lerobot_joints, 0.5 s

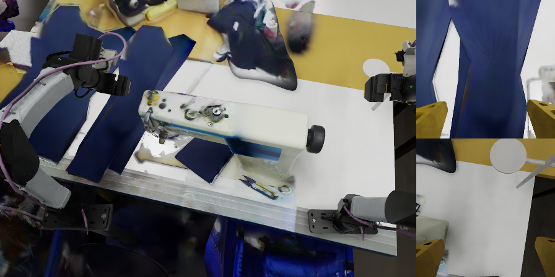R joints -13 77 98 -84 -6 -12, 271 -457 320, 47 -1 -88, -1 -100 1, 94. L joints -13 95 77 -45 -1 -2, 393 317 162, 45 -9 -89, -20 -98 0, 81. Camera -154 -18 955, 42 2 -91, 2 -100 -1
{"right_j1.pos": -13.3, "right_j2.pos": 76.8, "right_j3.pos": 97.8, "right_j4.pos": -83.7, "right_j5.pos": -5.5, "right_j6.pos": -11.6, "right_grip.pos": 100, "left_j1.pos": -13.4, "left_j2.pos": 95.0, "left_j3.pos": 77.1, "left_j4.pos": -44.8, "left_j5.pos": -1.1, "left_j6.pos": -1.6, "left_grip.pos": 86}

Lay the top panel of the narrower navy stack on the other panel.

{"right_j1.pos": -13.3, "right_j2.pos": 76.8, "right_j3.pos": 97.8, "right_j4.pos": -83.7, "right_j5.pos": -5.5, "right_j6.pos": -11.6, "right_grip.pos": 100, "left_j1.pos": -7.7, "left_j2.pos": 89.4, "left_j3.pos": 81.2, "left_j4.pos": -55.7, "left_j5.pos": 2.1, "left_j6.pos": 3.3, "left_grip.pos": 100}
